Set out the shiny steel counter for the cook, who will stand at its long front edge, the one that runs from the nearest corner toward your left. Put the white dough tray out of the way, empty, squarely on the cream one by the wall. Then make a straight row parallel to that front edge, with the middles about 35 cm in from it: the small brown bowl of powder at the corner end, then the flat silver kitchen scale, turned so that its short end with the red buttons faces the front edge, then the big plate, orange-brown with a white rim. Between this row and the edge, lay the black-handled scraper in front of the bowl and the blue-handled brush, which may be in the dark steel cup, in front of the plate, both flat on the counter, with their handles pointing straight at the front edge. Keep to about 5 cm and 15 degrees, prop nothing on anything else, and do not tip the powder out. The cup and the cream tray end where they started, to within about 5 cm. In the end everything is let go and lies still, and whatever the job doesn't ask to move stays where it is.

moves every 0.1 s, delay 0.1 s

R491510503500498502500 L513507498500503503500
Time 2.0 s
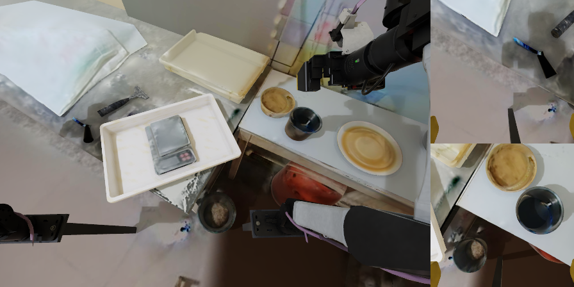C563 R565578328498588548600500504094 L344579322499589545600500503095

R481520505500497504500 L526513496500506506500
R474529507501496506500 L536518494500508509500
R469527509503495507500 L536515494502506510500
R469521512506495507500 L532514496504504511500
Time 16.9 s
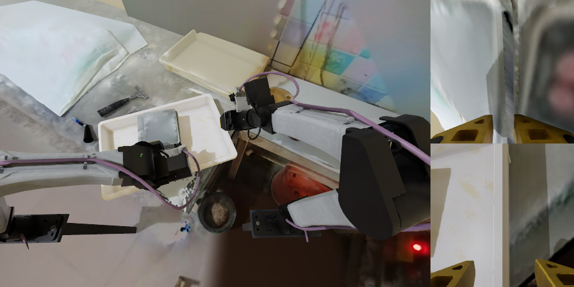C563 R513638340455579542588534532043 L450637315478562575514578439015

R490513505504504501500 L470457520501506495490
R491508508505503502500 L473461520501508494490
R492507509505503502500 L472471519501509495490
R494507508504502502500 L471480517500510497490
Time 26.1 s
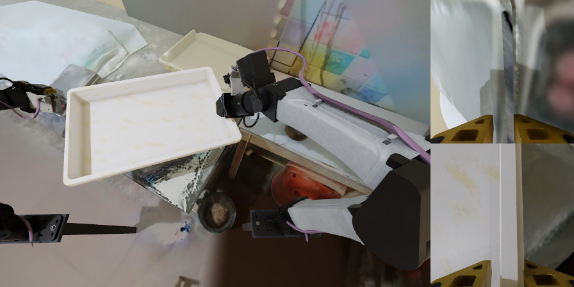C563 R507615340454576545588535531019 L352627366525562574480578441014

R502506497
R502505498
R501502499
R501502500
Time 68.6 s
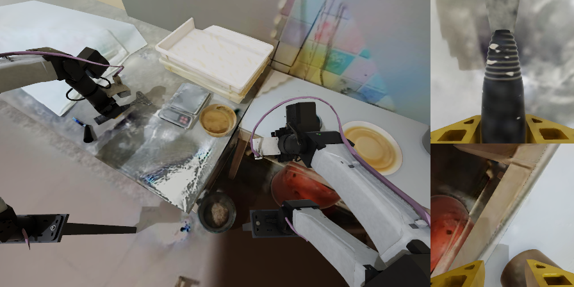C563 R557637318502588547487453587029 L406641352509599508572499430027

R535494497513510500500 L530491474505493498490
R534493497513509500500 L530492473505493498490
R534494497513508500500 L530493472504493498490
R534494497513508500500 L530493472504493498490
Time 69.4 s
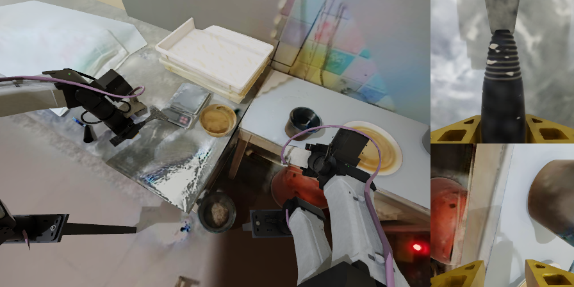C563 R583640309519580557516440578029 L427640330510599510576499435027

R536490500515507497500 L531494475504492498490
R536490501515506496500 L531494475503492499490
R537490501514506496500 L532494475503492499490
R525489504511502496500 L522494486503493499490
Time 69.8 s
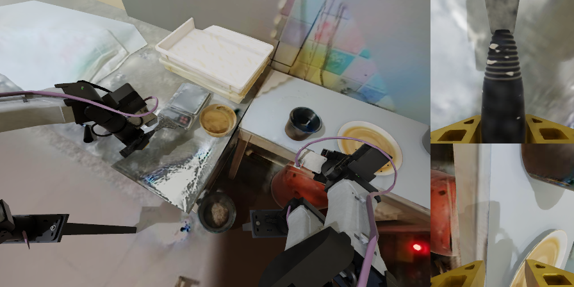C563 R595641305528574561528433569029 L437640320510599511579499438027

R527487505512503495500 L523495488503493499490
R531487503513505495500 L525499487502493500490
R540490498513509495500 L531501483502493501490
R543490497513509495500 L536504477501494502490
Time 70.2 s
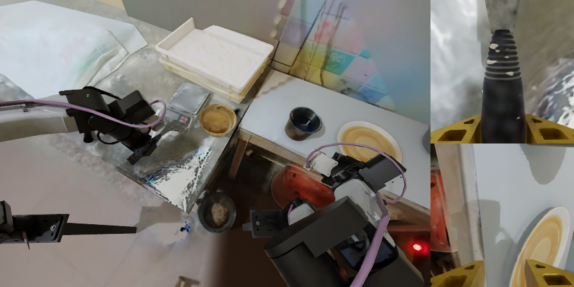C563 R604642303533570563535429561029 L446637314512599513582498442027

R543488498514509494500 L536507475501494502490
R544485499514509493500 L532507478501493502490
R541483500514509492500 L528511482501493503490
R540481501513508492500 L527515484501493503490
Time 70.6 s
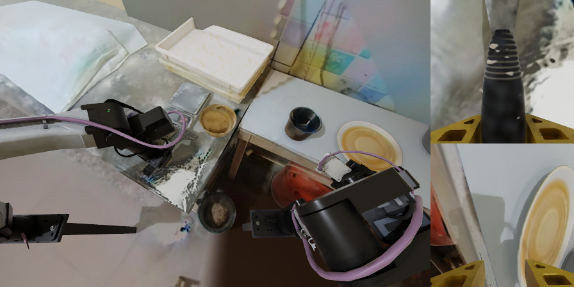C563 R615645298541567562544426550029 L459638305512598513583497444027

R531479504511505492500 L526521486502494503490
R522478506508502492500 L524525486502494503490
R515477508507500492500 L516520492502495503490
R513479507506499493500 L513519496502496502490
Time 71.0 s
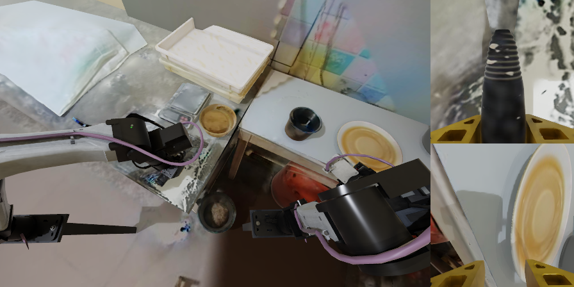C563 R621645297546562563546422543029 L468643298511599512585497448027

R511481506505499494500 L511518499502496502490
R510482506504499494500 L510517500503497501490
R509485505503499495500 L508519499503498502490
R506489503502499496500 L504519500503499502490
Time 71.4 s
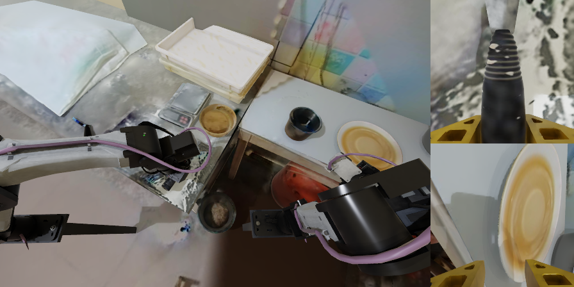C563 R623643298548559565543420541029 L471647297510599512587498450027

R503493502 L503518503503499501490
R501497500 L503517505503500501490
L501518504503500501490
L498521504503500502490
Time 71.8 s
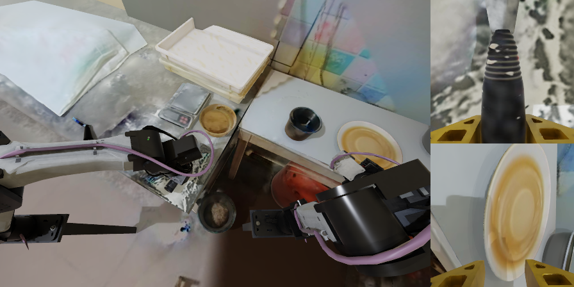C563 R624640299549557566541418540029 L473649296511599513587497451027

L497523503502500503490
L497521503502500503490
L497517503502500503490
L497515503502500503490
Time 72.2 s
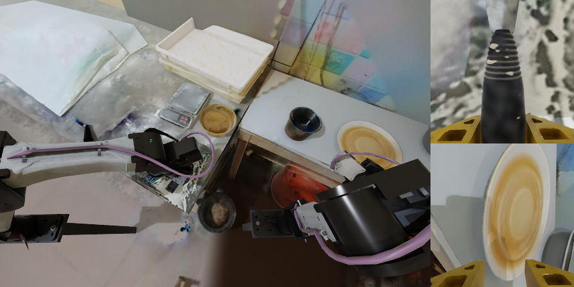C563 R624640299549556566541418540029 L473651296511599513587497451027

L496513503502500503490
L496513503502500503490
L496513503502500503490
L496512502502500503490
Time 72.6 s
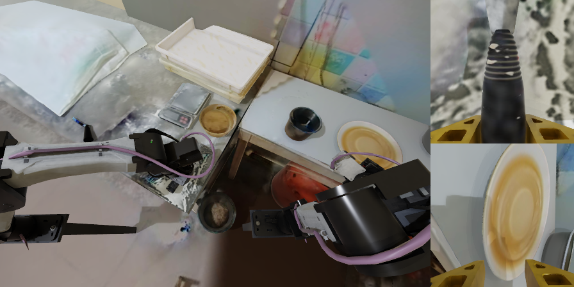C563 R624640299549556566541418540029 L473652296511599513587497451027

L497509501
L498504501
L498502499
L498502499
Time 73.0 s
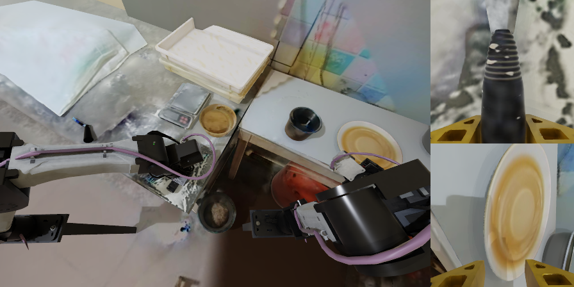C563 R624640299549557566541418540029 L473654297509598515587499451027

L498502499
L498502499
L498502499
L498502499
L498502499
L498502499
R503509503 L498502499499500501526
R507518506 L498502499499500501526
R509526509 L498502499499500501523
R510527510
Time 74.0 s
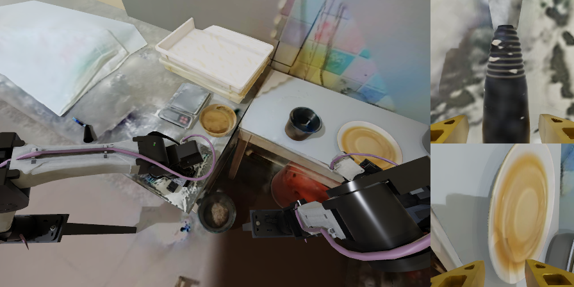C563 R625644299548558566542419541029 L472655297508598515587500451051

R509516509502501497500 L501490499
R507508507502501496500 L500480498
R505503505502501496500 L501471498
R502506505 L503462498
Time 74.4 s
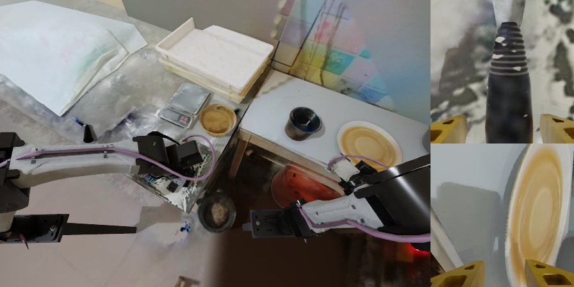C563 R628650301549558566542419540029 L471655297507599515587501451052

R499510504 L502457500500501497500
R498511504 L498456501500502497500
R499509504 L484462507500508498500
R499507505 L474463514500513498500
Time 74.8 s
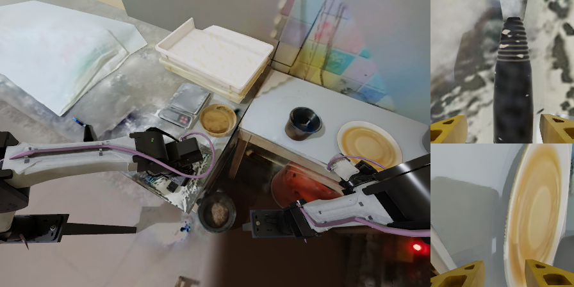C563 R629651302550556566540418540029 L470651296504599514586504450052

R499506505 L473466516500514497500
R500505505 L472471522500515497500
R501504506 L472476522500518497500
R502504506 L472479519499519498500
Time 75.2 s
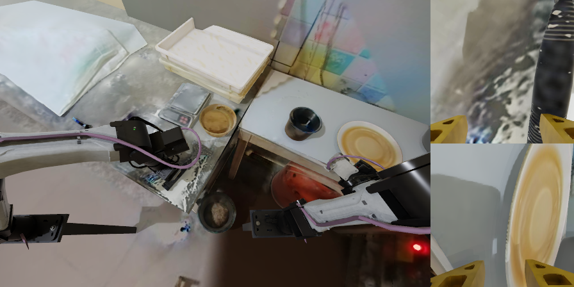C563 R629652302550556566540418540029 L458647301501599512579507439052

R502504506 L472477520499520497500
R502504506 L473476522500521496500
R502505506 L474477521500520496500
R502505507 L473477521500521496494
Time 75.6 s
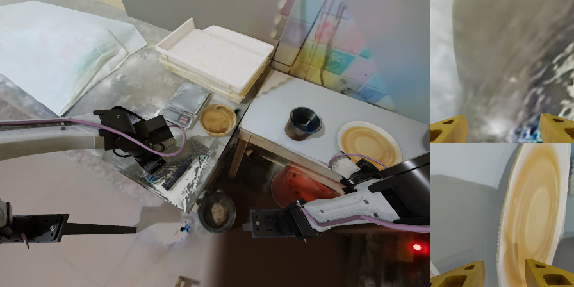C563 R631651304550556566539417540029 L446647307497600509567509427052

R502506507 L472478521500521496494
R501506507 L472479520500521497500
R501507507500501503500 L471479521500521497500
R501507507500501503500 L471480521500522497500
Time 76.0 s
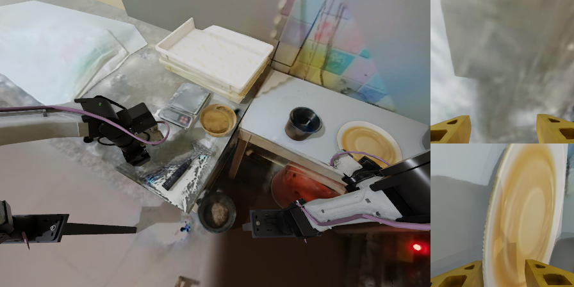C563 R633651305551555566539417539029 L434646313496600508553509416047

R501508507499501503500 L472481520500521497500
R502507507 L471480521500521498500
R502506508 L470480521501522498500
R502506507 L470481520501521498500
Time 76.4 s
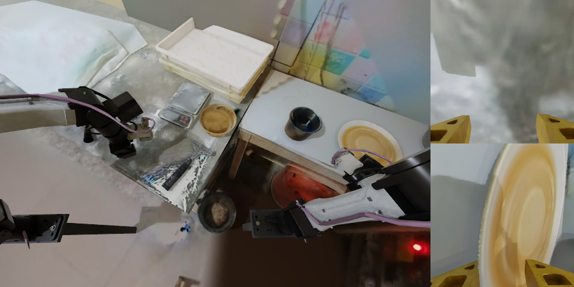C563 R635651307551556566539417540029 L423645320494600506537508408047

R500506506 L467481519501521499500
R499506504 L467481521501521499500
R497506503 L468482520501521499500
R497506503 L466482521501521499500
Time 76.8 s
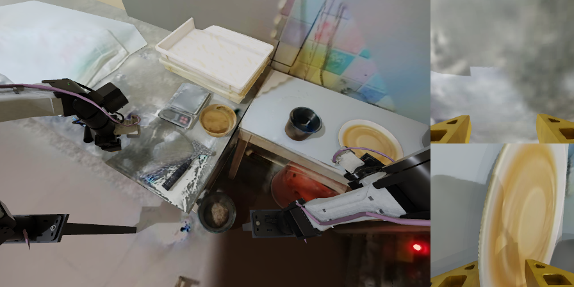C563 R636651308551556566540417540029 L411645326492600505520506402047

R497506503 L465482521501522500500
R497506503 L466482520501521500500
R498505502 L465482520502522501500
R499503501 L464482520501522501500
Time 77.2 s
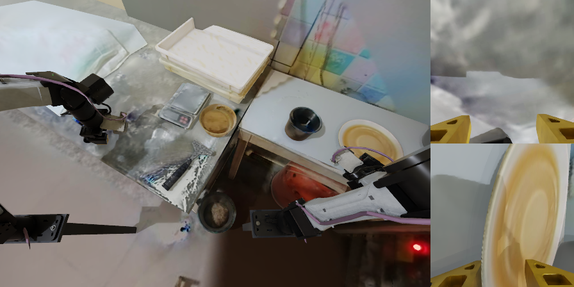C563 R635652309550557566541418540029 L398645332490599504502505400047

L465482519501521501500
R499502500 L464482520502522501500
R499502499 L464482521502522501500
R499502499 L466482521502521501500
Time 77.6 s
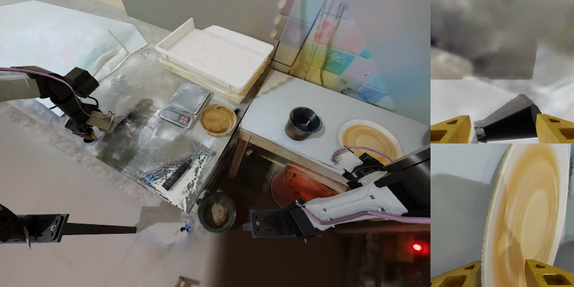C563 R635652309550556566541418539029 L386645338487599504484502401047

R498502499 L468481522502520501500
R498502499 L473481523503519500500
R498502499 L478482522503517500500
R498502499 L482484520503515500500
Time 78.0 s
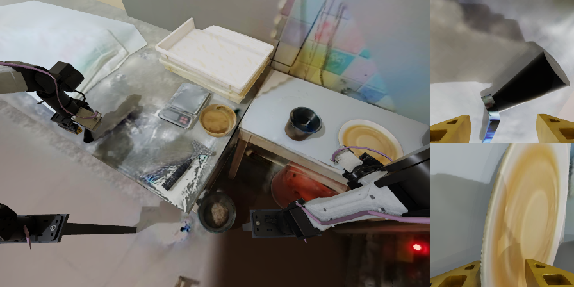C563 R635652309550556566541418539029 L374643342485599505468500405047

R498502499 L486486517503512500500
R498502499 L488488515503510499500
R498502499 L490489514502508499500
R498502499 L492490514502507499500
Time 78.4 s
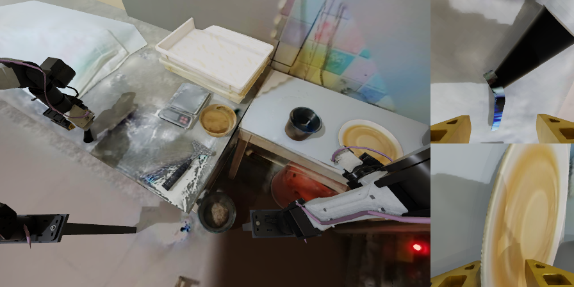C563 R635652309550556566541418539029 L369642345483598507457499410047

R498502499 L493490514503506499500
R499502499 L493490512502505498500
R498502499 L492490512502504498500
R498502499 L494490512503503498500
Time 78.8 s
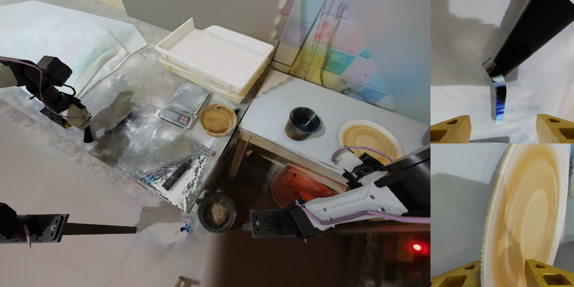C563 R635652309550556566541418539029 L366642347483598507452498412047

R499502499 L497490510503502498500
R499502499 L500490508503502498500
R499502500 L501490508503501498500
R499502500 L501490507503500498500
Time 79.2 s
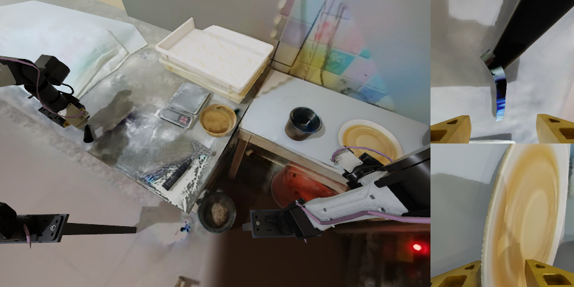C563 R635652309550556566541418539029 L365642348483598508450498413047

R499502500 L501490507503500498500
R499502499 L501491507502500498500
R499502499 L500492505
R499502500 L500496501
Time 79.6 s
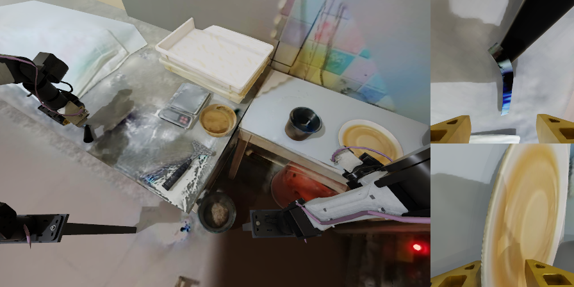C563 R635652309550556566541418539029 L365640350483598510450501413047

R499502500 L500499497
R499502500 L501500496
R499502500 L501500497
R499502499 L501500498
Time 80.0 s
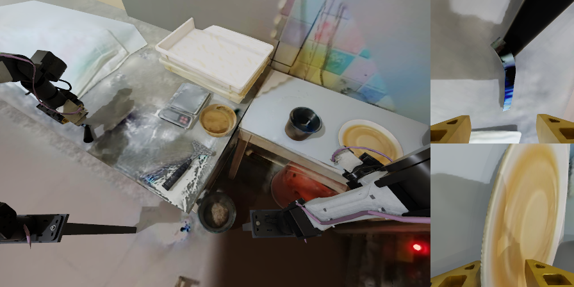C563 R635652309550556566540417539029 L365640350483598510450501413047

R499502499
R499502499
R499502499
R499503500499500503492 L500511500
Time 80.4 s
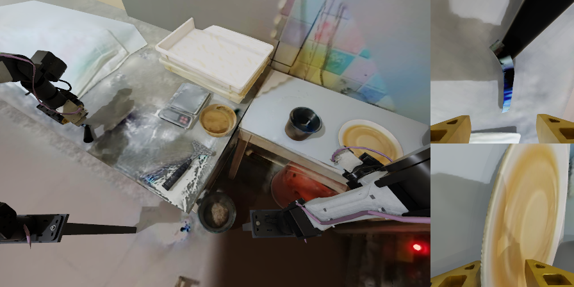C563 R635652309550556566540417539029 L365640350484598510450500413047

R500504501497500504492 L500522499
R501504501496500505495 L499531500
R502503502496500505500 L499536500500501500500
R500503500496500504487 L499532503
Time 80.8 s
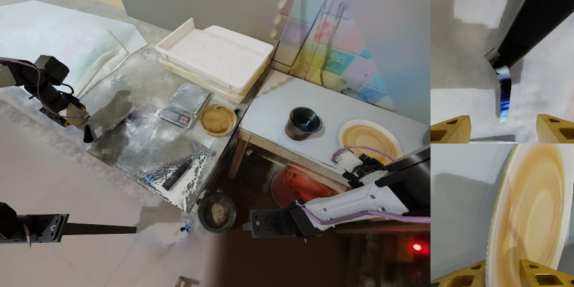C563 R635653309548559565543419541021 L365644349484598509450500413047

R498503499497500503487 L499528504
R500499500498500501487 L499523505
R501497501499500500492 L500521504
R500490501502500497493 L500518501
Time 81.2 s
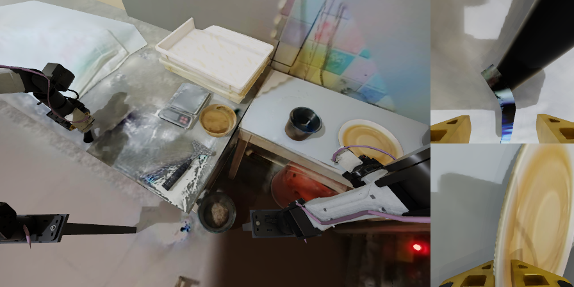C563 R635654309547561564545421542008 L364650350484598510449501414047

R499484500504500494493 L500514500
R498476500508500491494 L500511499
R497473500510500490495 L499510499
R497478501508500493500 L499510498
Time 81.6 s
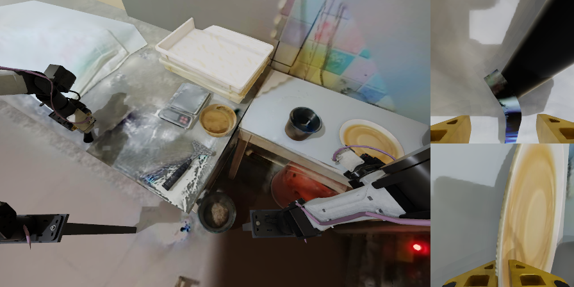C563 R635650309550555566539417539004 L364652350484598511449502414047

R498477502509500493500 L500510498
R500476503509500493500 L499509497
R502472503510500491500 L500506498
R505468505511499490498 L500502499
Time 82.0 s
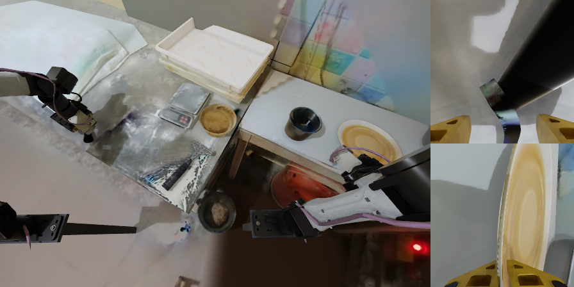C563 R633649309552552568538415536003 L364654350484598510449501414047

R507467505510499489498
R509464506510499488498
R511461506511499486498
R512458507512499485498
